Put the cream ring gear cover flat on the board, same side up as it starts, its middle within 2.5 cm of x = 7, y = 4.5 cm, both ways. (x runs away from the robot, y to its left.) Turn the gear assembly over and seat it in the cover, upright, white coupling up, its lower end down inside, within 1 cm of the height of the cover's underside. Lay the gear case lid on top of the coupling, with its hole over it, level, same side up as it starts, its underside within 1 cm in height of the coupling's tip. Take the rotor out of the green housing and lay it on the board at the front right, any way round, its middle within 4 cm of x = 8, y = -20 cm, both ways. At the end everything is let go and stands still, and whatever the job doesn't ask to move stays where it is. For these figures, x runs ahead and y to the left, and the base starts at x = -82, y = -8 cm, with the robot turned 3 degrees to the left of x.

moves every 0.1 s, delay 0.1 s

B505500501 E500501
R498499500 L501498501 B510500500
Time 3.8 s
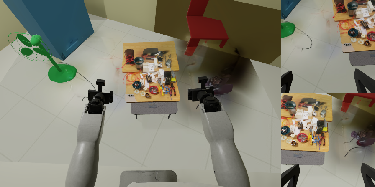C559 R585676366508560579599485501090e578646214 L441679364490562578598518498089e449646213 E500560

R498499500 L501498501 B515500500
L501498501 B518501500
B519501500
B520501500
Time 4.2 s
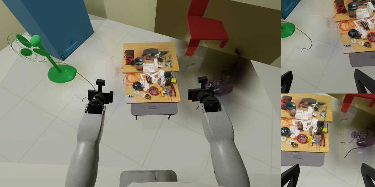C560 R583680361509560579599485500090e575650210 L440683361491562578598518497089e446650210 E500560

B520501500
B520501500
B520501500
B520502500
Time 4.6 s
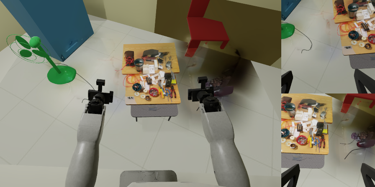C560 R589677363508560579599485501090e583648212 L446681361490562577598518499089e454647211 E500560

B520502500
B520502500
B520502500
B520502500
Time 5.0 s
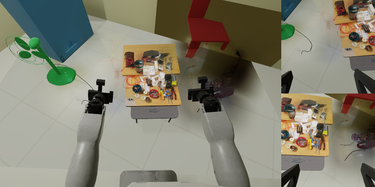C561 R578679361507560580599485503090e574650210 L435683357488562577598518500089e445649207 E500560

B520501500
B520501500
B520501500
B520502500
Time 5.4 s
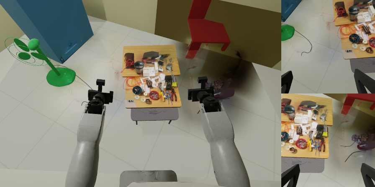C560 R584679360509560579599485500090e575649209 L441682360491562578598518497089e447649209 E500560

B520502500
B520502500
B520502500
B520501500
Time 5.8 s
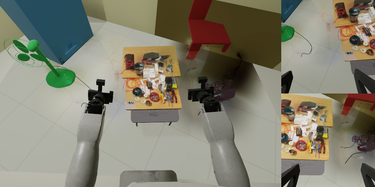C561 R583682358508560579599485501090e576653207 L440686357490562578598518498089e447652206 E500560

B520501500
B520501500
B520502500
B520502500
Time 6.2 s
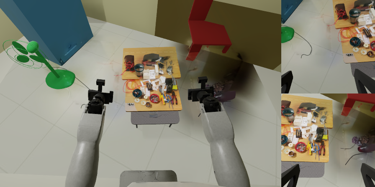C560 R585680361508560579599485501090e579651209 L442684359490562578598518499089e450650208 E500560

B520502500
B519502500
B519502500
B519502500
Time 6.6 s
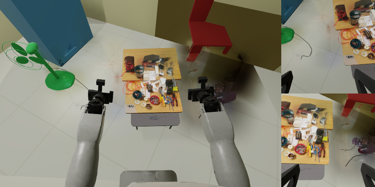C560 R583679364508560579599485501090e577650212 L440683361490562577598518499089e448649211 E500560

B520501500
B520501500
B520501500
B520502500
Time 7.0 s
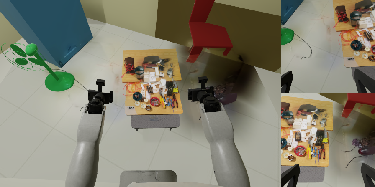C560 R589677359508560579599485501090e582648207 L445681357490562577598518499089e453647206 E500560

B520502500
B520502500
B520502500
B520501500
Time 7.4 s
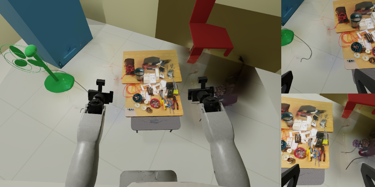C559 R582677366508560579599485502090e576647214 L439680363489562577598518499089e447647213 E500560

B520501500
B520501500
B520502500
B520502500
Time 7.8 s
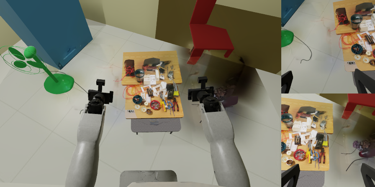C560 R588681360508560579599485502090e582651208 L445684357489562577598518499089e453651207 E500560

B520502500
B520502500
B520502500
B520502500
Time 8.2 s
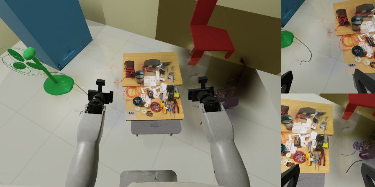C560 R585678360509560579599485501090e577648209 L441681359490562578598518498089e448648208 E500560

B520501500
B520501500
B520501500
B520502500
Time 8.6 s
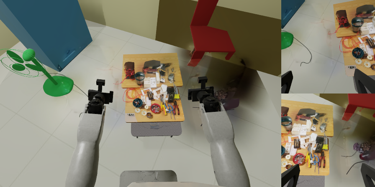C560 R584678363507560580599485503090e580649212 L441682359489562577598518500089e451648209 E500560

B520502500
B520502500
B520502500
B520501500
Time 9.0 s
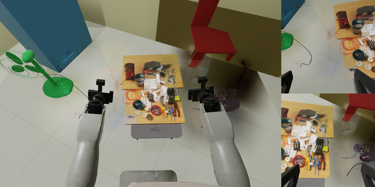C560 R585680362509560579599485501090e577650210 L441683361490562578598518498089e448650210 E500560

B520501500
B520501500
B520502500
B520502500
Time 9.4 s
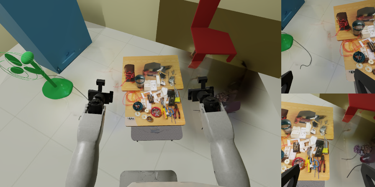C560 R585681361509560579599485501090e578652210 L442685360490562578598518498089e449651209 E500560

B520502500
B520502500
B520502500
B520502500
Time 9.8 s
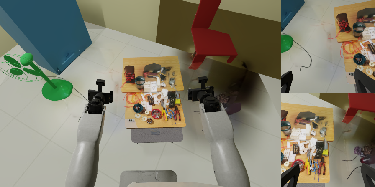C559 R584677367507560580599485502090e579648215 L441681364489562577598518500089e450647213 E500560

B520501500
B519501500
B519501500
B519502500
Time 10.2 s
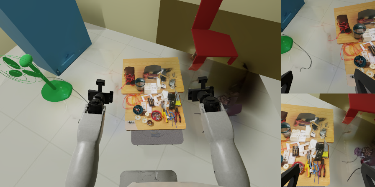C560 R585679360508560579599485501090e578649208 L441682358490562577598518499089e450649207 E500560

B520502500
B520502500
B520502500
B520501500
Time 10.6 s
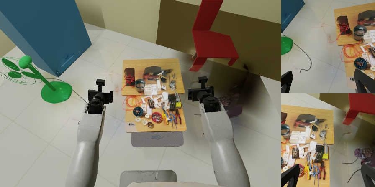C560 R585681366507560580599485503090e581651214 L442684362489562577598518500089e452651211 E500560

B520501500
B520501500
B520502500
B520502500
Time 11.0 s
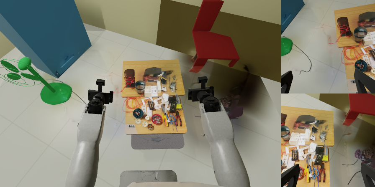C560 R585677361508560579599485502090e580648209 L442681358489562577598518499089e451647207 E500560

B520502500
B520502500
B520502500
B520502500
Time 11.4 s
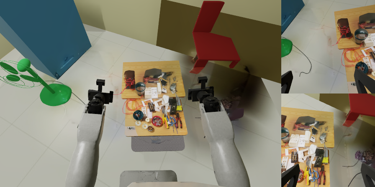C560 R585677365507560580599485503090e580647214 L441680361489562577598518500089e452647211 E500560

B520501500
B520501500
B520501500
B520502500
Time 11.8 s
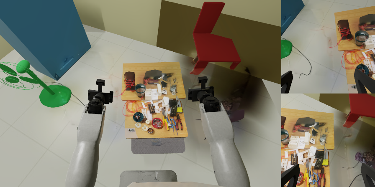C559 R587677363508560579599485502090e580647212 L443680361489562577598518499089e452647210 E500560

B520502500
B520502500
B520502500
B520501500
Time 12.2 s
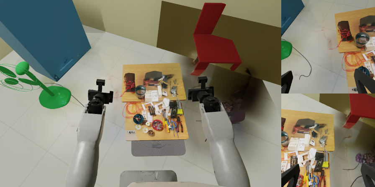C560 R582679362509560579599485501090e575649210 L439682361490562578598518498089e446649210 E500560

B520501500
B520501500
B520502500
B520502500
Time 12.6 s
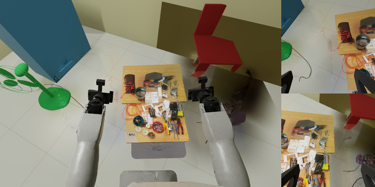C560 R581680363508560579599485502090e575650211 L437683360489562577598518499089e446650210 E500560

B520502500
B520502500
B520502500
B520502500
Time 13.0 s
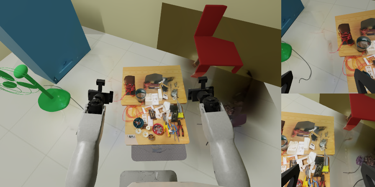C560 R585681361508560580599485502090e579651210 L441684358489562577598518499089e451651208 E500560

B520501500
B520501500
B520501500
B520502500
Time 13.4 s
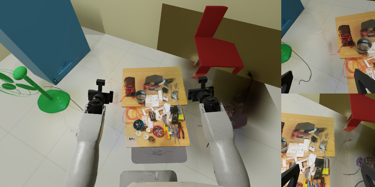C560 R584682367507560580599485503090e580652216 L441685363488562577598518500089e451652213 E500560

B520502500
B520502500
B520502500
B520501500
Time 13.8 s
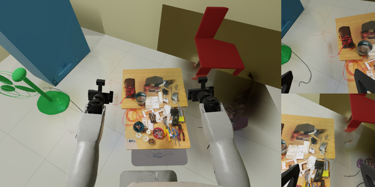C560 R584679359509560579599485501090e576650207 L440683357490562578598518498089e448649207 E500560

B520501500
B515501500
B510501500
B505501500
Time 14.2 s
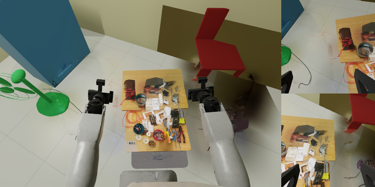C560 R584680361508560579599485501090e577650209 L440683359490562578598518499089e448650209 E500560

hold
hold
R500507500e500507500 L500507500e500507500
R500514500e500514500 L499515500e500514500
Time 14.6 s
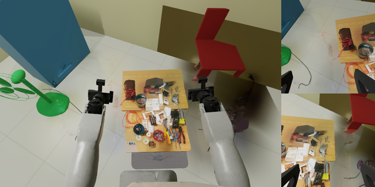C560 R584680361508560579599485501090e577651209 L440683359490562578598518499089e448650208 E500560

R500519500e500520500 L500520500e500520500
R500521500e500522500 L500522500e500522500
R500523500e500522500 L500522500e500522500
R500523500e500522500 L500522500e500522500
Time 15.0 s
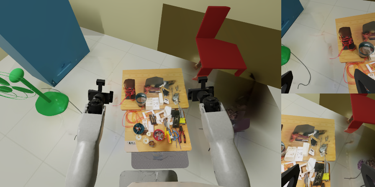C559 R583677363508560580599485502090e577648211 L439681360489562577598518499089e448648209 E500560

R500522500e500522500 L500522500e500522500
R500522500e500522500 L500522500e500522500
R500523500e500522500 L500522500e500522500
R500523500e500522500 L500522500e500522500
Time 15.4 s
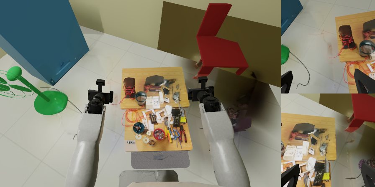C560 R580681366508560580599485501090e573652214 L437685364490562578598518498089e444652213 E500560

R500522500e500523500 L500523500e500523500
R500522500e500523500 L500522500e500523500
R500522500e500523500 L500523500e500522500
R500522500e500522500 L499522500e500522500
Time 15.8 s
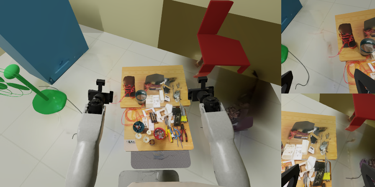C560 R585681363507560580599485503090e581651211 L442684359489562577598518500089e452651209 E500560

R500522500e500522500 L500522500e500522500
R500523500e500522500 L499522500e500522500
R500522500e500522500 L499523500e500522500
R500522500e500522500 L499522500e500522500
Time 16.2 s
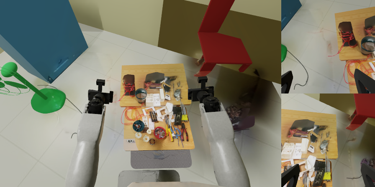C560 R582680361508560580599485501090e575650209 L439683359490562578598518498089e447650208 E500560

R500522500e500523500 L499522500e500522500
R500522500e500523500 L499522500e500523500
R500523500e500523500 L499523500e500523500
R500523500e500522500 L499523500e500522500
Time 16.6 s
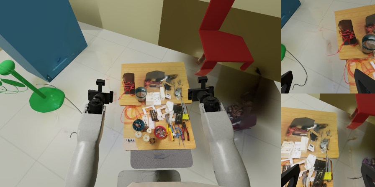C560 R588679364508560580599485502090e582650212 L445683361489562577598518499089e453650211 E500560

R500522500e500522500 L499522500e500522500
R500522500e500522500 L499522500e500522500
R500522500e500522500 L500522500e500522500
R500523500e500522500 L499522500e500522500
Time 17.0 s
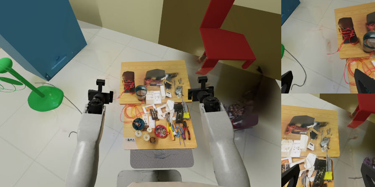C560 R585682363507560580599485503090e580653211 L442685358489562577598518500089e452652208 E500560

R500522500e500522500 L499522500e499522500
R500522500e500523500 L499522500e500522500
R500522500e500523500 L500522500e500523500
R500523500e500523500 L500522500e500523500
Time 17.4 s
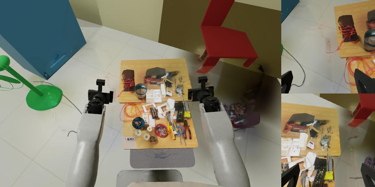C560 R582679364508560580599485502090e575650212 L438683361490562577598518499089e447649210 E500560

R500523500e500522500 L499522500e500522500
R500522500e500522500 L500523500e500522500
R500522500e500522500 L500523500e500522500
R500522500e500522500 L499522500e500522500
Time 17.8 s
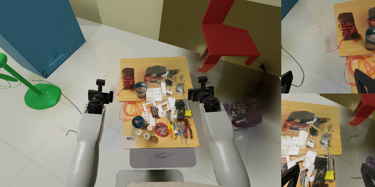C560 R581682360508560580599485502090e575653208 L437686357489562577598518499089e446653206 E500560

R500522500e500522500 L500522500e500522500
R500522500e500522500 L500522500e500522500
R500523500e500522500 L499522500e500522500
R500523500e500523500 L499522500e500523500
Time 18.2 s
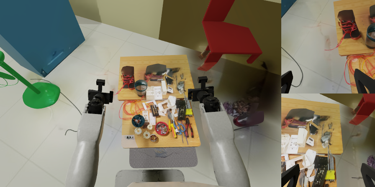C559 R587679366507560580599485503090e582650214 L444683362489562577598518500089e453649212 E500560

R500522500e500523500 L499522500e500523500
R500522500e500522500 L499522500e500522500
R500522500e500522500 L499522500e500522500
R500522500e500522500 L499522500e500522500
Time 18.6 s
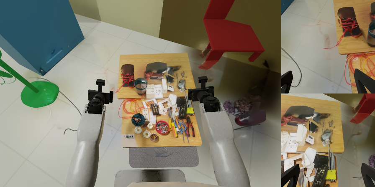C560 R585680361508560580599485502090e579651209 L442684358489562577598518499089e451650208 E500560

R500522500e500522500 L499522500e500522500
R500516500e500516500 L499516500e499516500
R500510500e500511500 L499510500e499510500
R500506500e500506500 L500506500e500506500
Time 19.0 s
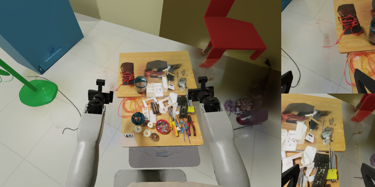C560 R585682362508560580599485502090e579652210 L442685359489562577598518499089e451652209 E500560

R500504500e500506500 L500505500e500506500
R500504500e500507500 L500505500e500507500
R500505500e500506500 L500505501e500506501
R500504500e500505500 L500504500e500505500
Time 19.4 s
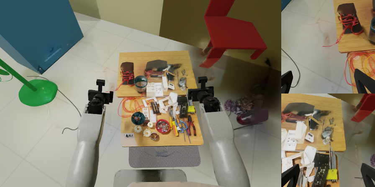C560 R586681360508560580599485501090e579651208 L443684358490562578598518499089e450651207 E500560

R500503500e500505500 L500503500e500505500
R500503500e500506500 L500504500e500506500
R500504500e500507500 L500504500e499507500
R500505500e500507500 L500505500e499507500
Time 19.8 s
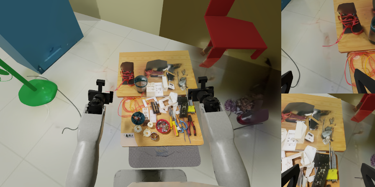C560 R586681360508560580599485501090e579651208 L443685358490562578598518499089e450651207 E500560

R500505500e500505500 L500504500e500505500
R500504500e501505500 L500504500e500505500
R500503500e501506500 L500504500e500506500
R500504500e500507500 L500504500e500507500
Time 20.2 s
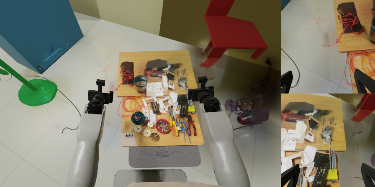C560 R581679361509560580599485501090e573650209 L437683360490562578598518498089e445649209 E500560

R500505500e500507500 L500505500e500507500
R500505500e500505501 L500504500e500505500
R501503500e500504501 L500503500e499504500
Re500504501 Le500504500
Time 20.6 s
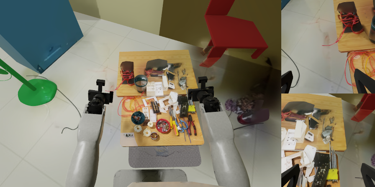C560 R581679361509560580599485501090e573650209 L437683360490562578598518498089e444649209 E500560

Re500504501 Le500504500
Re500504500 Le500504500
Re500504500 Le499504500
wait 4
L510509493497506502495
L520517486494512505495
L530528476489520509489
L532535469486523512492
L535537467485525512487
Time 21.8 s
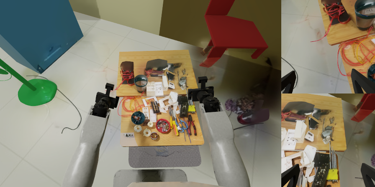C560 R581679361509560580599485501090e573650209 L450691354501569572594524476078e436648208 E500560

L533536469486525512492
L532533472487525513487
L531529476487525513492
L531530478487525512487
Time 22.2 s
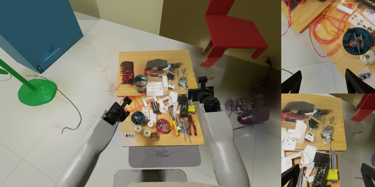C560 R581679361509560580599485501090e573650209 L468707338513584552573528437061e421644211 E500560

L532530479488524512492
L532529480488524512487e496495539
L534529480488525512492e505497541
L538529481488524511487
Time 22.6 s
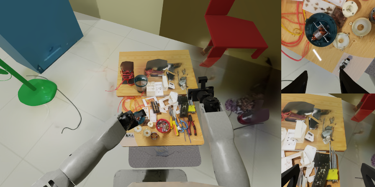C560 R581679361509560580599485501090e573650209 L483721325513595528540521411044e415640225 E500560

L543529480487524510492
L541528484488525510487
L540528486488527511492
L530526494492517507495
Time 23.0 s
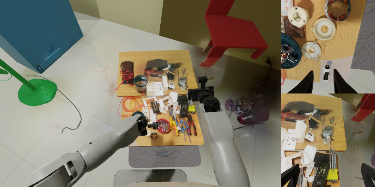C560 R581679361509560580599485501090e573650209 L498735312504600505504505400027e422640241 E500560

L522523501497508503500e535508509
L511521504e526509496
L503524494
L500521491
